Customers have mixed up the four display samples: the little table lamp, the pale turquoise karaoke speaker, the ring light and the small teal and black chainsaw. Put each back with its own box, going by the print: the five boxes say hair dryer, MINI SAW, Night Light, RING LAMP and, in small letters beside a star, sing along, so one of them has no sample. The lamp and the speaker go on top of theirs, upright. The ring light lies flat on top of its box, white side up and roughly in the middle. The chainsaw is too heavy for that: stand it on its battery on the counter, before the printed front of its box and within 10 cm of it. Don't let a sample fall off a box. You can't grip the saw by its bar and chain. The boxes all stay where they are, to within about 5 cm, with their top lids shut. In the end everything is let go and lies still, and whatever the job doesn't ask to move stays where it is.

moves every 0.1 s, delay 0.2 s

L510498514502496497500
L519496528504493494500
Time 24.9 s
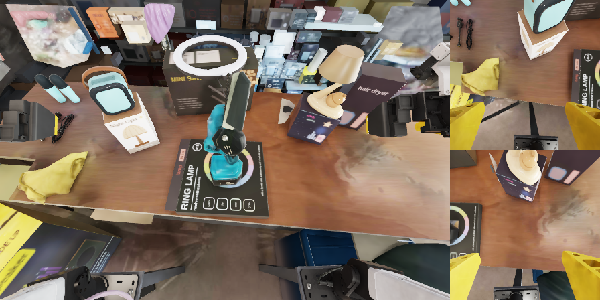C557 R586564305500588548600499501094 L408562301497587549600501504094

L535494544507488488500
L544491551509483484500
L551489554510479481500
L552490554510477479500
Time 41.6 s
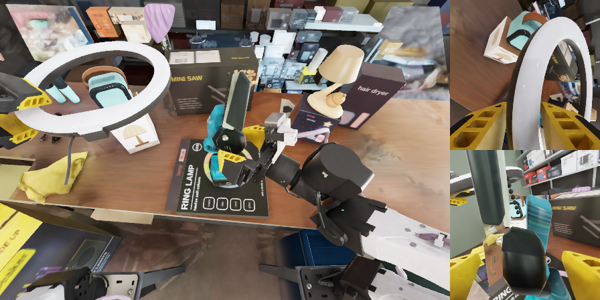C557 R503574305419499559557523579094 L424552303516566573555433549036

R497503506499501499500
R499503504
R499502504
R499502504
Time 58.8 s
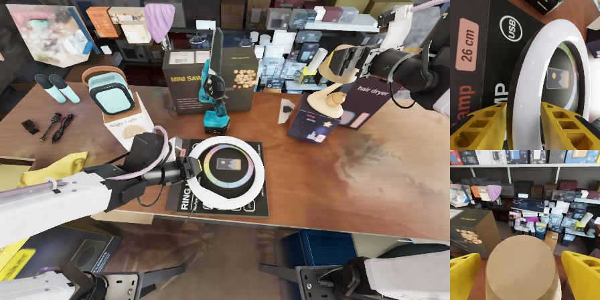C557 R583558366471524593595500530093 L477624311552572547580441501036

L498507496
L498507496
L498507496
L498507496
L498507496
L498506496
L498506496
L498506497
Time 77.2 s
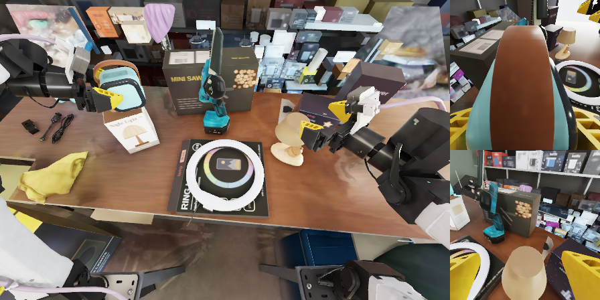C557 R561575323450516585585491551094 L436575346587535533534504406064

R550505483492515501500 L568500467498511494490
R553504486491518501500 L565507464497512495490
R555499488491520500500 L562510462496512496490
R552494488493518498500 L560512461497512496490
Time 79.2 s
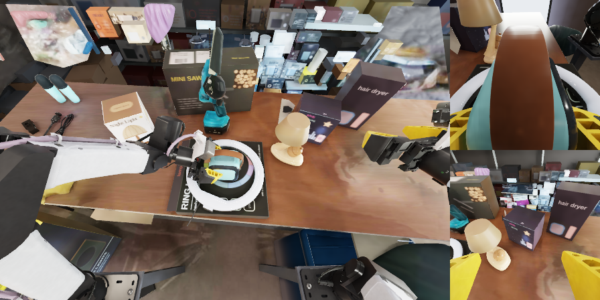C557 R593574311485533593599501516094 L500617311594534493494499400064

R504505502 L503507497
R504506502 L503507497
R504506502 L503507497
R504506502 L503507497
R504506502 L503507497
R504506502 L503507497
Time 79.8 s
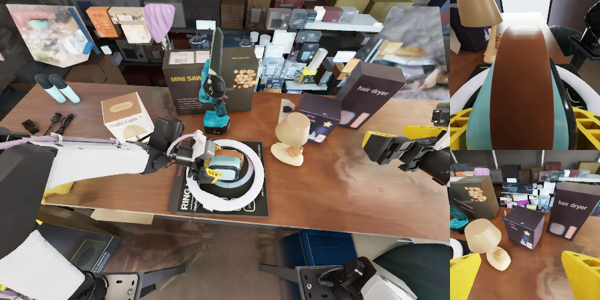C557 R593574311485533593599501516094 L500617311594534493494499400064

R504505501 L502507497
R503503501 L502506497
R502502500 L502506497
L502506497
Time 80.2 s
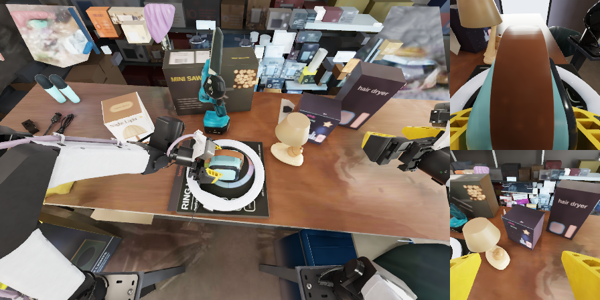C557 R594575311485534593599500516094 L500617311594533493493499400064

R501501500 L502506497
L502506497
R501501500 L502506497
L502506497
R501501500 L502506498
L502506498
L502506498
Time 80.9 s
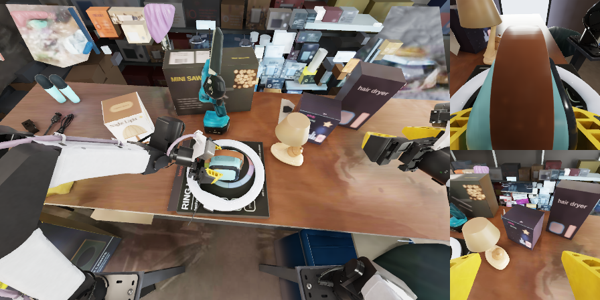C557 R594575311485534593599500516094 L500617311594532493493499400064

L502506498
L502506498
L501503499499500500531
L500500501500500500531
L500501501500500500524
L499499502
L498499502
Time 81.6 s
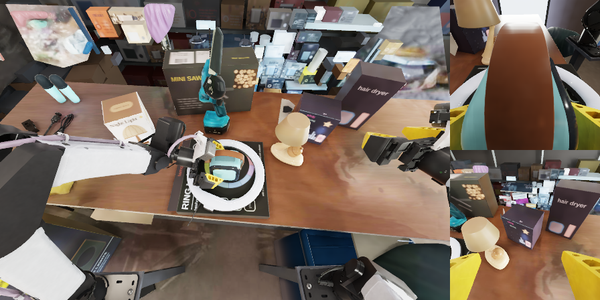C557 R594575311485535593599500516094 L500617310594532492492499400093

L498500502
L498500503
L498500503
L498500503
L498500503
L498500503
L498500503
L499500503
L499500502
L499500502
L499500502
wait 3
L491489503501499500500
L481478505502499499500
L474463509506497498500
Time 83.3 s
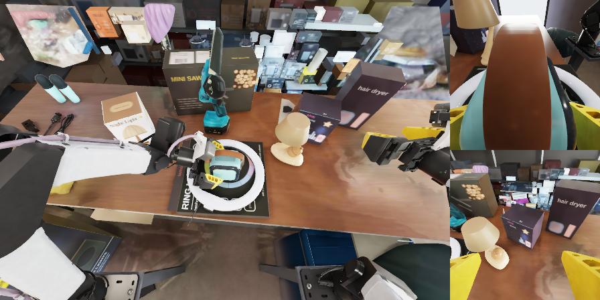C557 R594575311485535593599500516094 L500618309594533490491496400093

L473446513512497496500
L494435508512496499500
L514431504511495502500
L530429505509491503500
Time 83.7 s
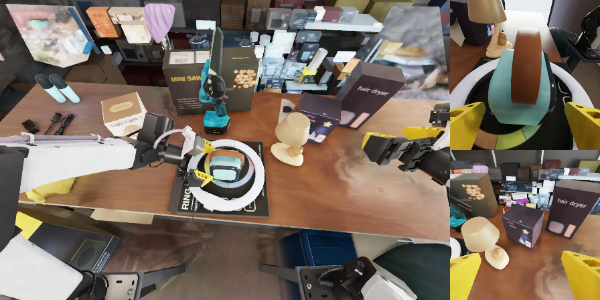C557 R594575311485535593599500516094 L491610311594535495497493400093

L539430506507486502500
L546442515503481501500
L552452524501478500500
L558466534499475499500
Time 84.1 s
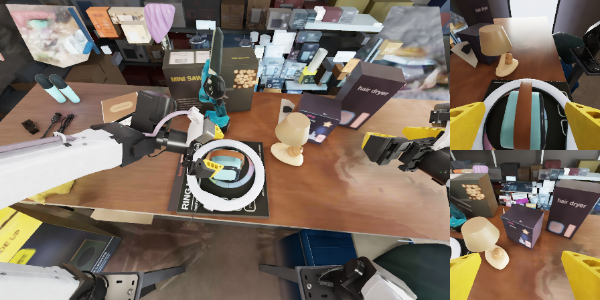C557 R594575311485535593599500516094 L504592311593537504503503400093

L562480542497473497500
L562500545495473497500
L561508545494473497500
L554509541496478497500
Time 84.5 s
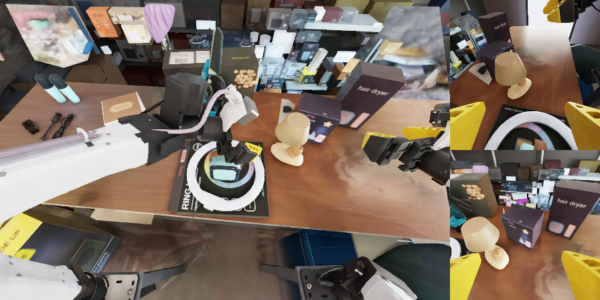C557 R594575311485535593599500516094 L523584317592535520519505402093

L548506537499483496500
L528499527500488496500
L513493517501491497500
L504486510502494497500
